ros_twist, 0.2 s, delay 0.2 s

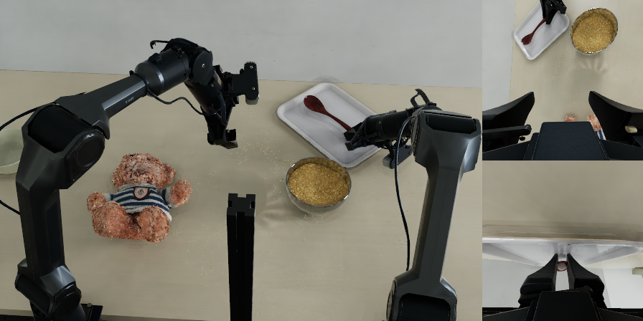R 523 -252 19, 50 51 -71, -70 71 2, 15. L 373 31 193, 31 -27 -91, -95 -11 -29, 99. Camera -410 -42 952, 66 4 -75, 6 -100 0

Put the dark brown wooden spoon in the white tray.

right_twist: {linear: {x: 0.000, y: 0.003, z: 0.006}, angular: {x: 0.04, y: 0.01, z: 0.01}}
right_gripper: {position: 0.030}
left_twist: {linear: {x: 0.000, y: 0.000, z: 0.000}, angular: {x: 0.00, y: 0.00, z: 0.00}}
left_gripper: {position: 0.100}
